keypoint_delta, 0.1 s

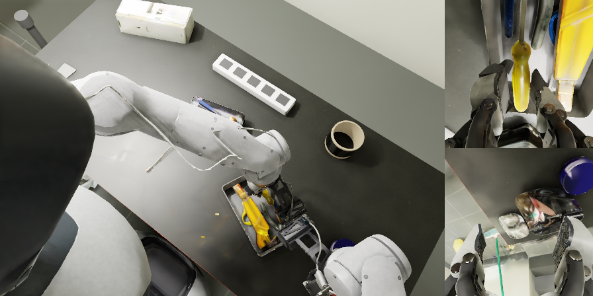R 210 777 8, 0 100 0, 84 0 55, 78. L 110 912 221, 13 99 -6, -86 8 -50, 18. Camera 961, 0 94 35, 100 0 0

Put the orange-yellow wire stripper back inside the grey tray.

R504495496497501498505500502 L499517500515498508484501490
